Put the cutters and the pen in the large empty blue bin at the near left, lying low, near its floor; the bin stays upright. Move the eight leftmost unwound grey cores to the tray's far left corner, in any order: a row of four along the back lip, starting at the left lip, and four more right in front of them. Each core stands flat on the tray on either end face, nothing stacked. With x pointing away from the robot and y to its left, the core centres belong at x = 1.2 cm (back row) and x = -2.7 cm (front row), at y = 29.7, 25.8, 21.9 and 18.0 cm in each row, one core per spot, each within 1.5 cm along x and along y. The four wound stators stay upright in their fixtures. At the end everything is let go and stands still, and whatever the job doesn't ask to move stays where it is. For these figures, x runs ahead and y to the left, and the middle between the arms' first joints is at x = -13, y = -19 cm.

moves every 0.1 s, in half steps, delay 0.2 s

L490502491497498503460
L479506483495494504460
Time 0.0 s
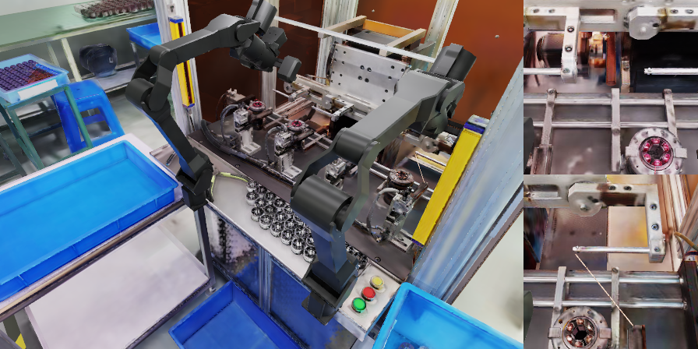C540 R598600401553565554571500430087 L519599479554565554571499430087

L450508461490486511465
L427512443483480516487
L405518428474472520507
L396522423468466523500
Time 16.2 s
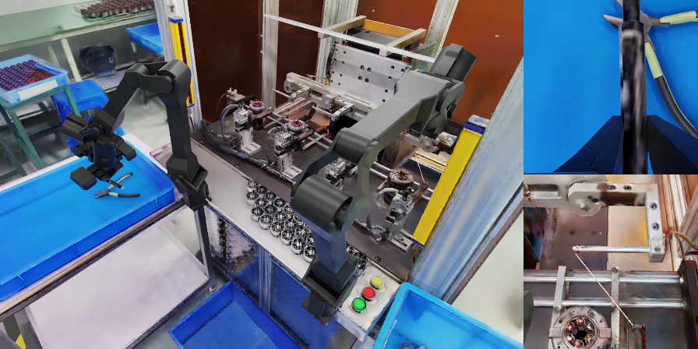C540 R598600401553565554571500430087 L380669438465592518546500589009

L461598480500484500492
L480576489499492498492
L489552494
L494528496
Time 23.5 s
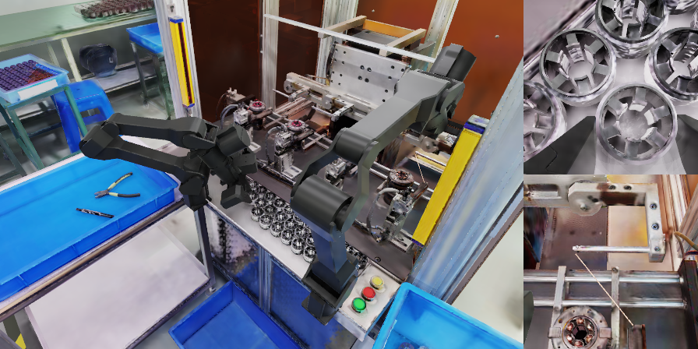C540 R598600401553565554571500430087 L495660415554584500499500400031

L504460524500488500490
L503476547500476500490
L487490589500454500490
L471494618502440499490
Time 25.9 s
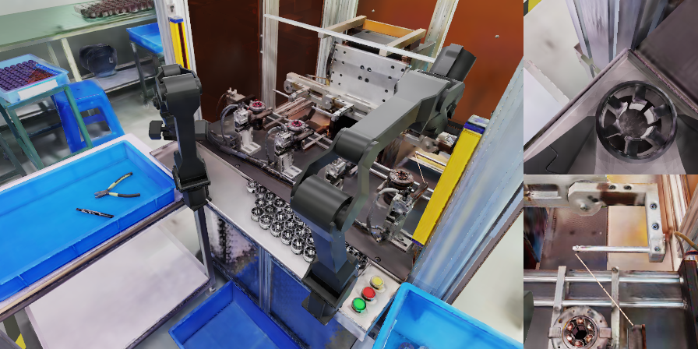C540 R598600401553565554571500430087 L436662487500585552600500500031

hold
hold
hold
L501486502
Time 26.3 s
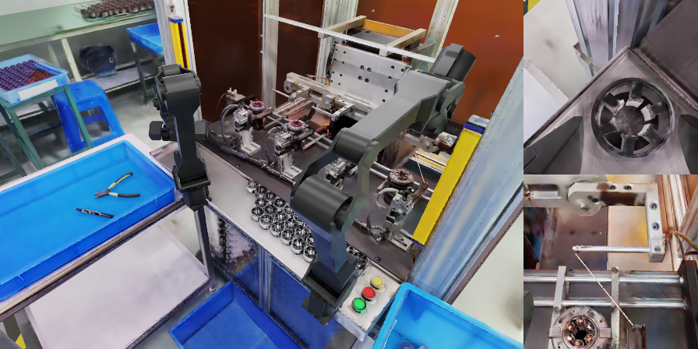C540 R598600401553565554571500430087 L436663486500586552600500500043

L501472502
L498458501
L500456500
L519470483500512500500
L536486462500524500500
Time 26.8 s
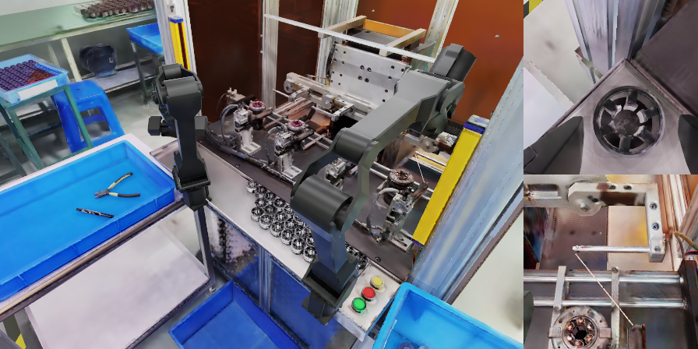C540 R598600401553565554571500430087 L436656486500586552600500500043

L567498434498544501500
L589500413496558502500
L606502403493566503500
L613502400491566504500
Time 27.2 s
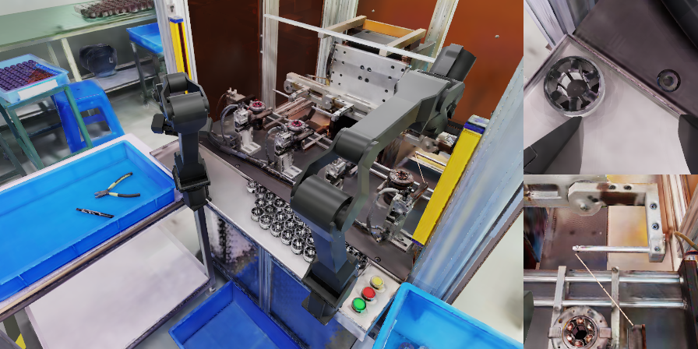C540 R598600401553565554571500430087 L445654477510586550598500480043

L617504403492562506500
L618504407492558506500
L611506414490540507500
L568502446493516505500
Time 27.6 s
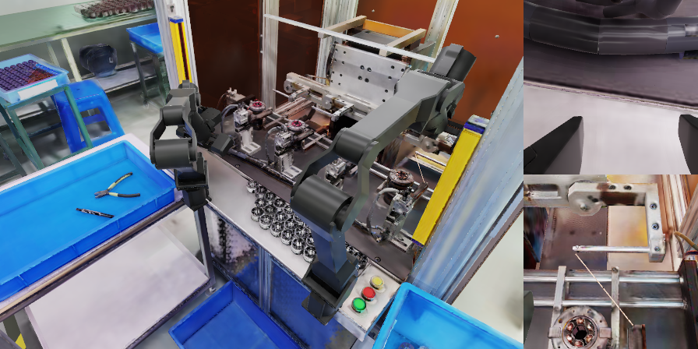C540 R598600401553565554571500430087 L471655456529589534575501434043

L566502451496510506500
L551502462497508503500
L562500451497488503500
L570502441495470504500
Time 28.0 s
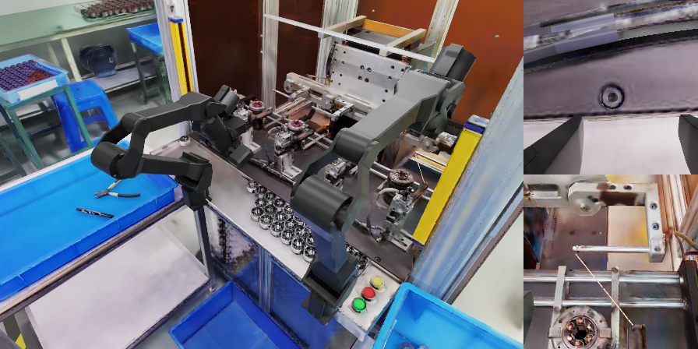C540 R598600401553565554571500430087 L486654446530591529569501427043

L567500438497450503500
L551500447496434502500
L532500453499426503500
L525498456500420500500
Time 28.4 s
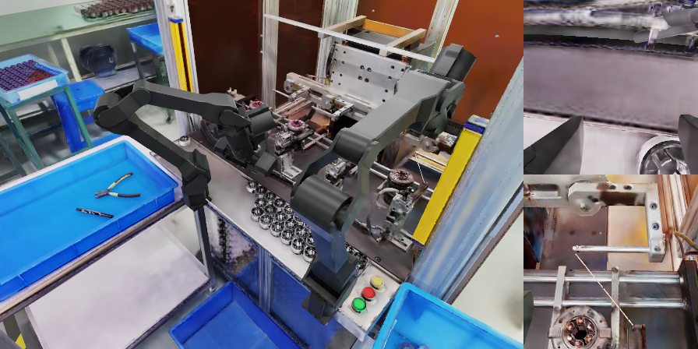C540 R598600401553565554571500430087 L498655434518593532587501450043

L515500459500418500500
L511500460499416498500
L504500465500424500500
L501500471500432500500
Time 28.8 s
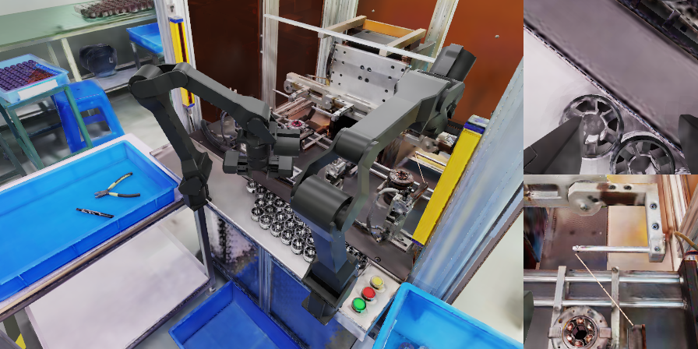C540 R598600401553565554571500430087 L502655426498593537600501504043

L500500485500464500500
L499498494500490500500
L500498500
hold
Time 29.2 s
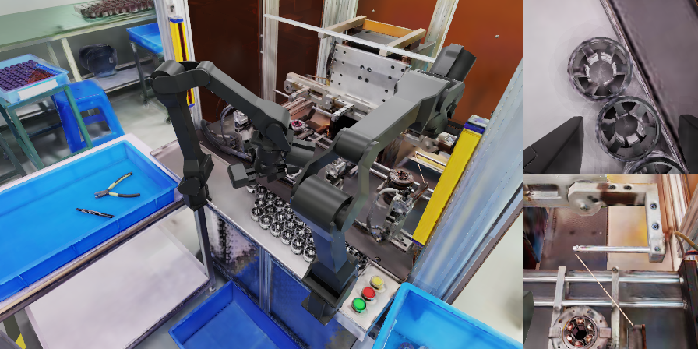C540 R598600401553565554571500430087 L502656422488593534594500533043

hold
L502508499
L500516500
L498522501
L500524500
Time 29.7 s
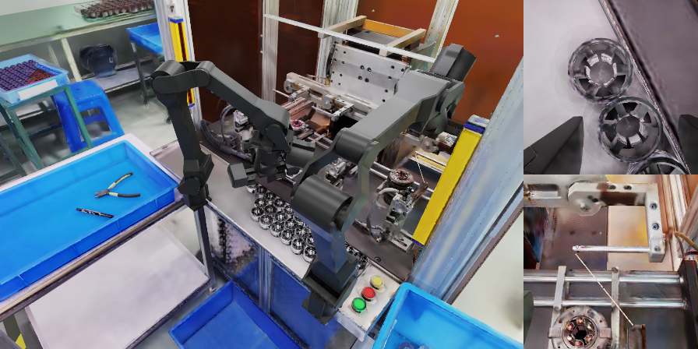C540 R598600401553565554571500430087 L502657422488593535595501533043

L498520501
L498516501
L500510500
L500506500
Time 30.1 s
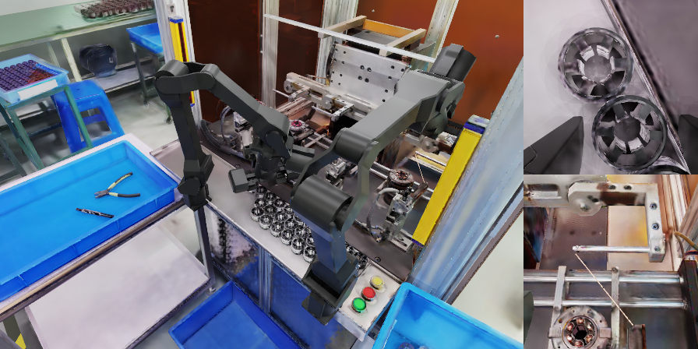C540 R598600401553565554571500430087 L502661422488593535595500533043

L498502501500498500460
L496500502500498500460
L498500501500500500469
L500500500500500500470
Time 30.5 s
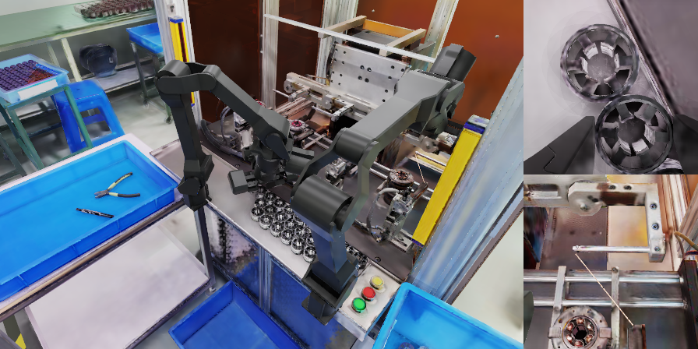C540 R598600401553565554571500430087 L501661422487593534594501533031

L500500500500500500470
L500500500500500500470
L497484499
L497470499
L499456498
L500452500
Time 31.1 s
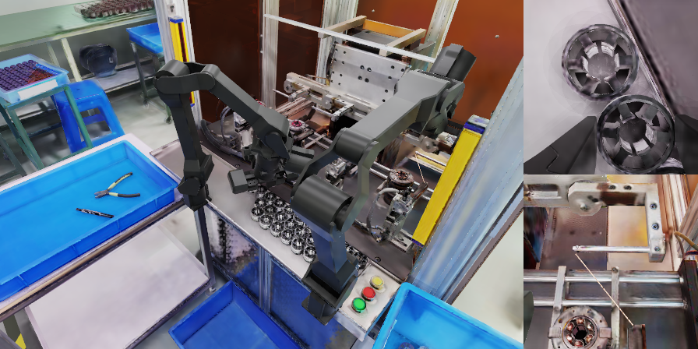C540 R598600401553565554571500430087 L501659422487593534594501533031

L501464517500524500490
L500478535500548500490
L496490550500568500490
L491494554500572500490
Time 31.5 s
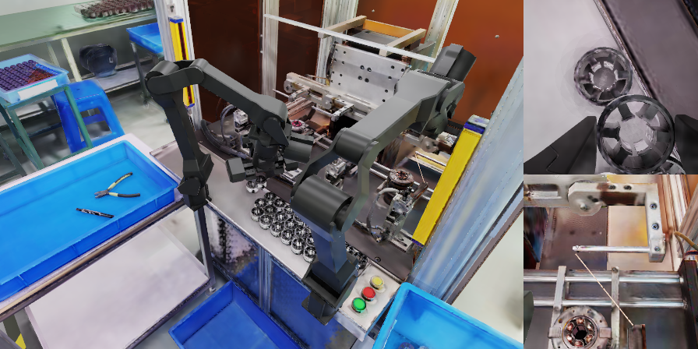C540 R598600401553565554571500430087 L501651425492593536598501518031

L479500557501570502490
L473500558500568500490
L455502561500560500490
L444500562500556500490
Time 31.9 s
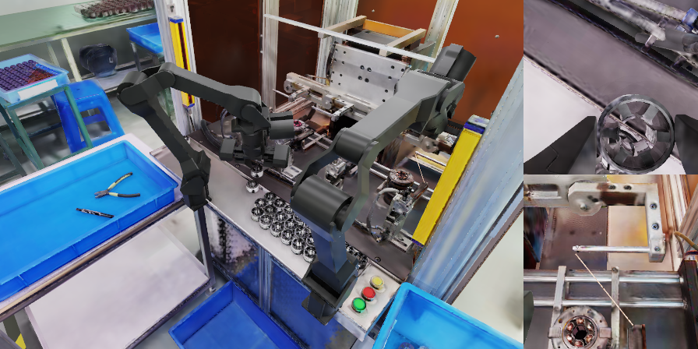C540 R598600401553565554571500430087 L497651436509593535596501471031

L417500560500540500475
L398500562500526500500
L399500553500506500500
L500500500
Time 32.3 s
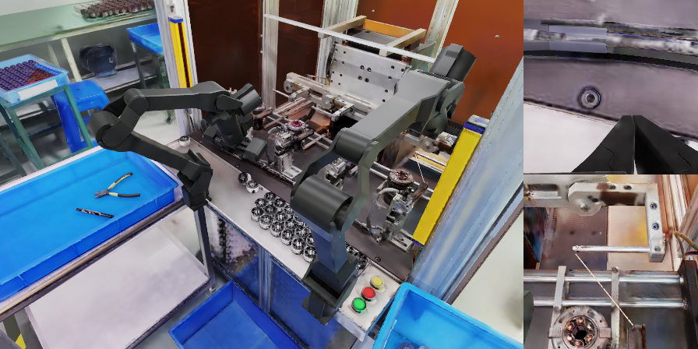C540 R598600401553565554571500430087 L481651449518594530584501445000

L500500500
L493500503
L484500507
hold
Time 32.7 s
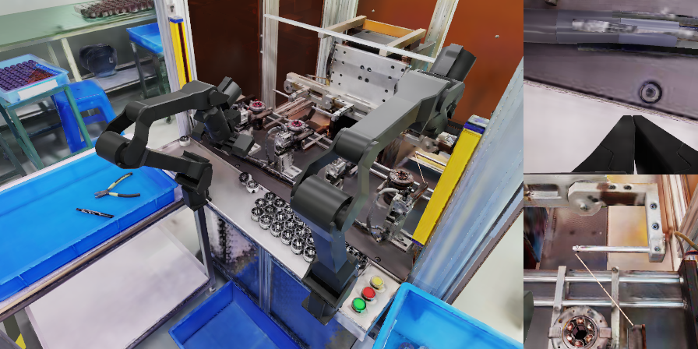C540 R598600401553565554571500430087 L476651452519594530583501444000

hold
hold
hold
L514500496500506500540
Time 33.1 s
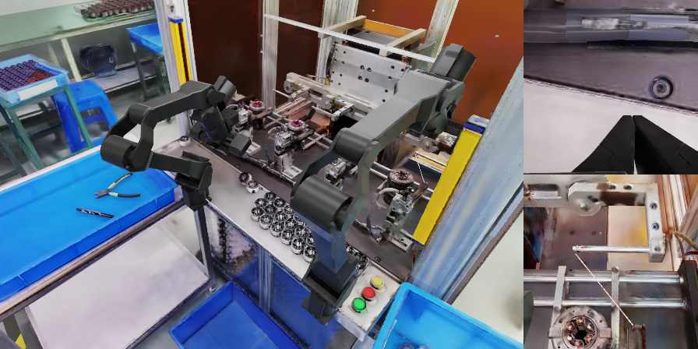C540 R598600401553565554571500430087 L477651451519594530583501445000

L527500492500512500540
L561504484500522500535
L585510480500528500514
L582510468500502500500
L565510459500472500500
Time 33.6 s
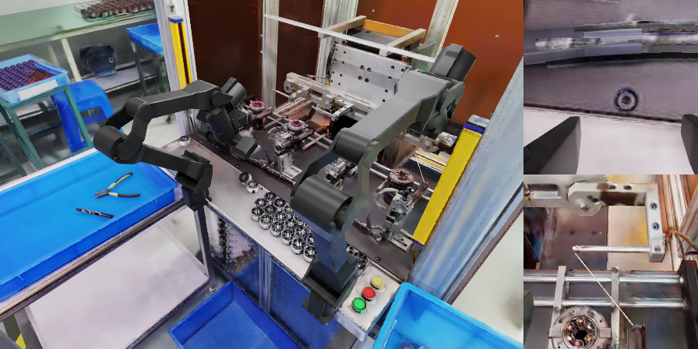C540 R598600401553565554571500430087 L485651449522593528577501436045

L536506453500444500500
L518504455500430500500
L505502456500424500500
L500502456502422499500
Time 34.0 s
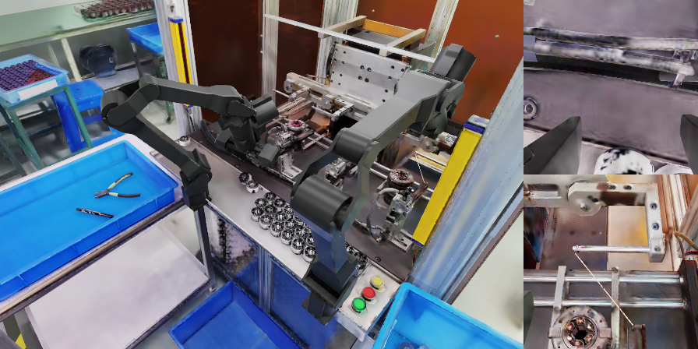C540 R598600401553565554571500430087 L496653440513594532591502459044

L496502456502422499500
L494500457500422500500
L493498464500434500500
L493500470500446500500
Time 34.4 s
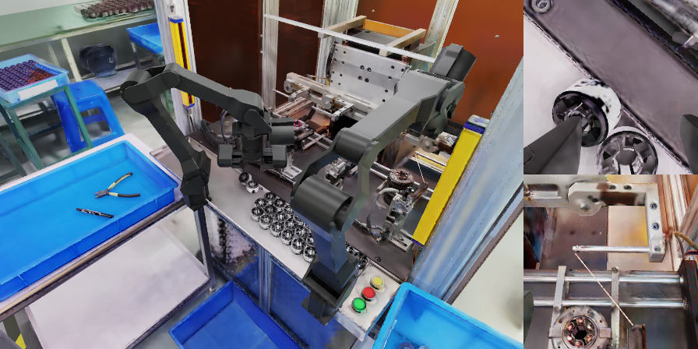C540 R598600401553565554571500430087 L496653431494593536599501513044

L495500485500472500500
L499500494500492500500
hold
hold
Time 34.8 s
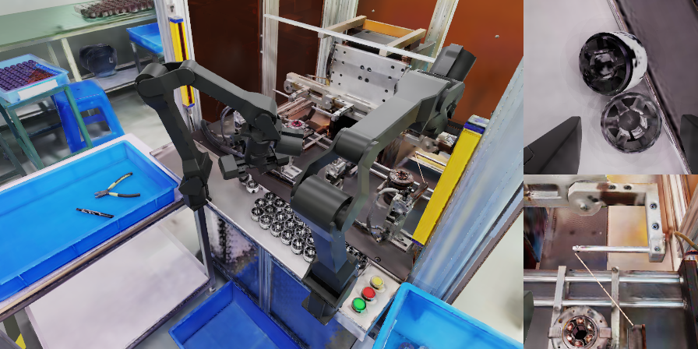C540 R598600401553565554571500430087 L495653428486593534594501535044

hold
hold
L501504502500498500500
L502506504500496500500
L502508504
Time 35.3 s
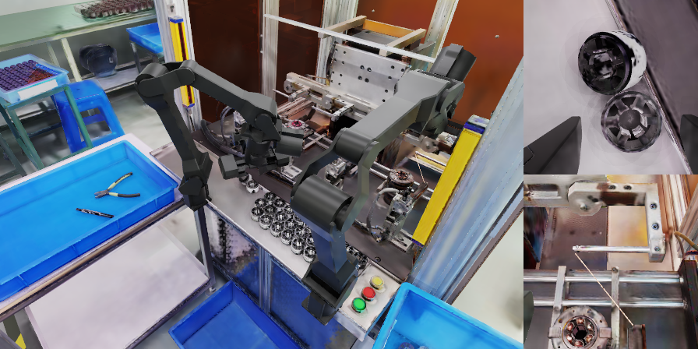C540 R598600401553565554571500430087 L495653428486593534594501535044

L501508502502496499500
L501508502
L500510500
L500510500
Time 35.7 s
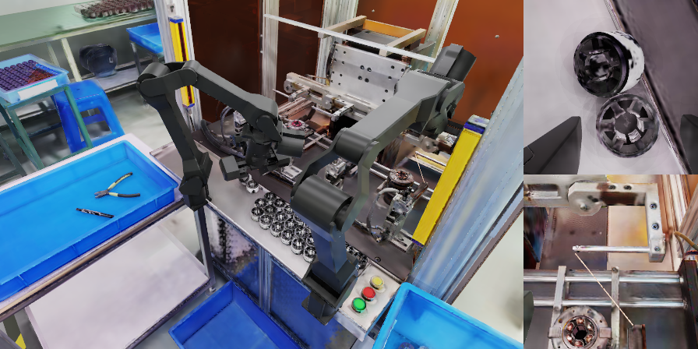C540 R598600401553565554571500430087 L496655428486593534592500538044

L498510501
L498508501
L500508500
L500508500
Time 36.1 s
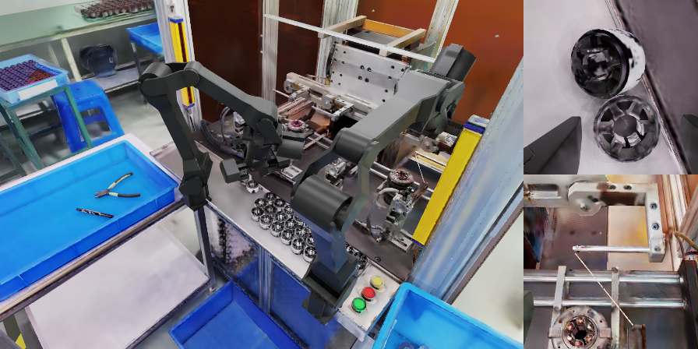C540 R598600401553565554571500430087 L496657428486593534592500538044

L499510498
L499510498
L500508500
L498508501
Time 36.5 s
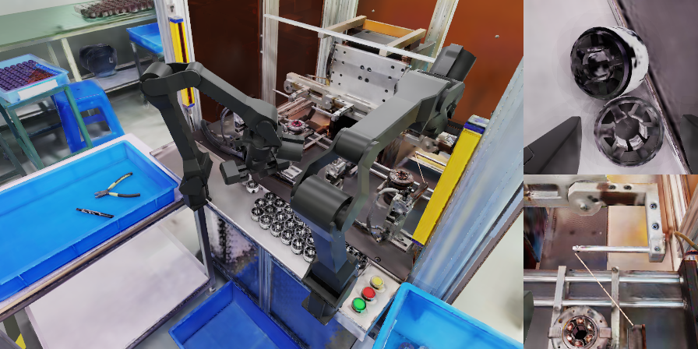C540 R598600401553565554571500430087 L496658428486593534593500538044

L500508500
L500508500
L500508500
L498508501
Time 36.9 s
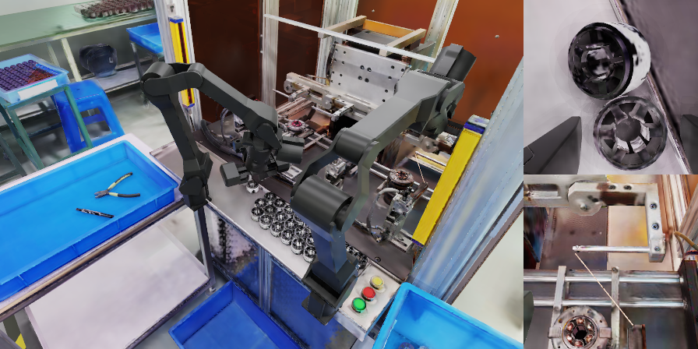C540 R598600401553565554571500430087 L496660428486593534593500538044

L497506499
L497506499
L500506500
L500506500
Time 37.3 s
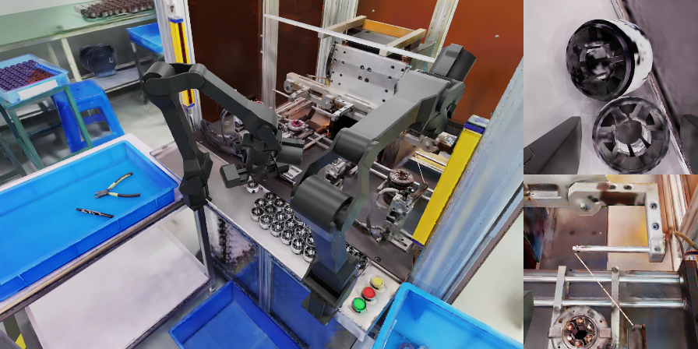C540 R598600401553565554571500430087 L496661428486593534593500538044

L500504500
L497504499
L500504500
L500500500
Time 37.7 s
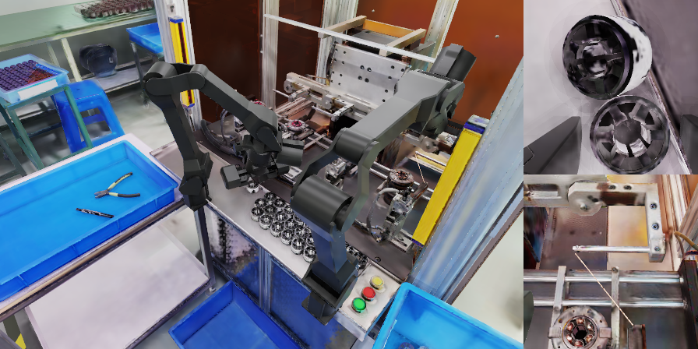C540 R598600401553565554571500430087 L496662428486593534593500538044

L500500500
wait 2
L497500499500500500460
L497500499500500500460
L497502499500500500468
L500502500500500500469
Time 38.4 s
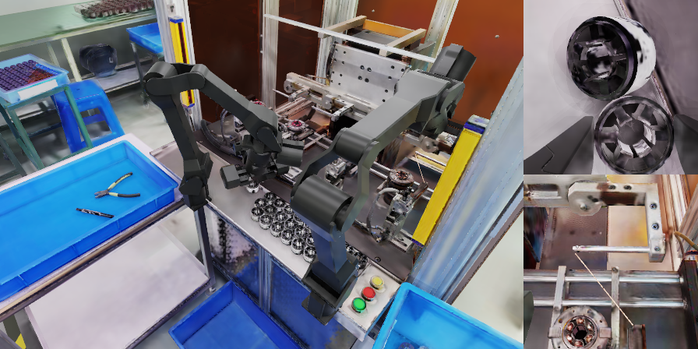C540 R598600401553565554571500430087 L495662428485593534593501538032

L500502500500500500469
L502500499500500500469
L501482497
L502462495
L502442495
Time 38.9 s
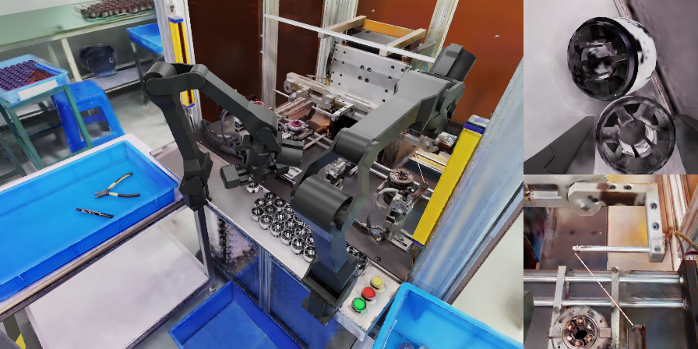C540 R598600401553565554571500430087 L496661428486593534593501538032

L499434498
L502452519500520500490
L504472535500542500490
L501490552500560500490
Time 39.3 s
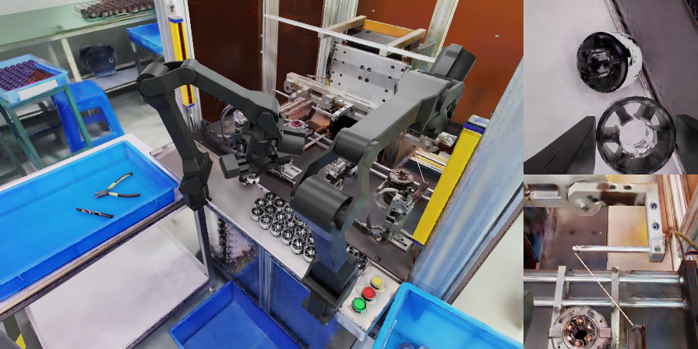C540 R598600401553565554571500430087 L495650428487593534593500536032

L499496557500568500490
L489498559500568500490
L482498558501568502490
L466500556500562500490
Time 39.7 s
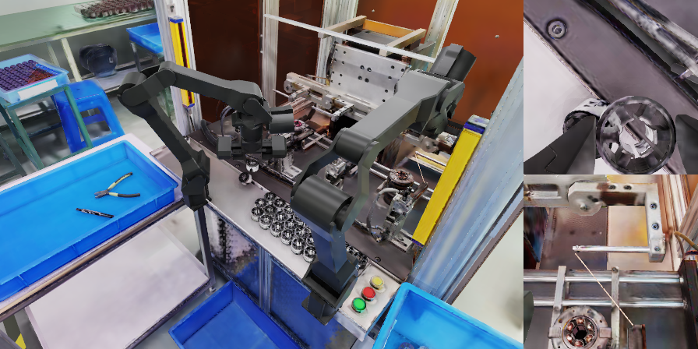C540 R598600401553565554571500430087 L495648440503593537600501491032

L453500558500558500490
L432500554500546500490
L417500550500536500490
L416500541500518500490
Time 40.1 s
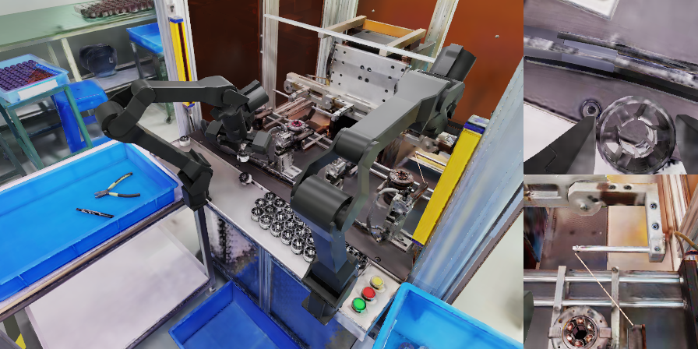C540 R598600401553565554571500430087 L486648451516593532589501454032

L419500533500508500490
L418498532500494500490
L410498535500484500490
L400498546500464500490
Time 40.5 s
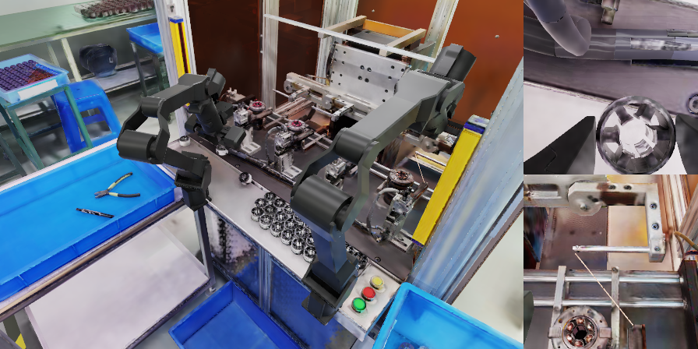C540 R598600401553565554571500430087 L468648459518594530586501448032

L389498555500446500490
L405500561500426500490
L425502563500412500490
L457512562500402500490
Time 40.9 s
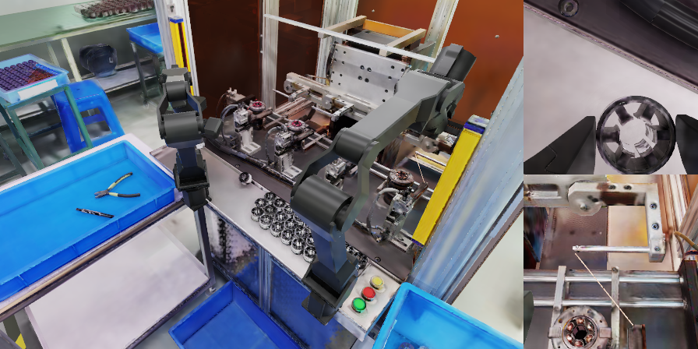C540 R598600401553565554571500430087 L448648468507594534598500480031

L481518561502398499490
L496540541500428500490
L500552526500454500490
L502552510500484500490
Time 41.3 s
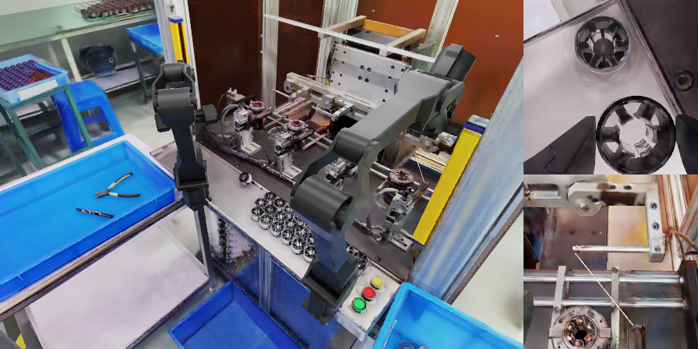C540 R598600401553565554571500430087 L442652480484594531589501545031

L503542503
L499526498
L502516499
L500506500500500500514
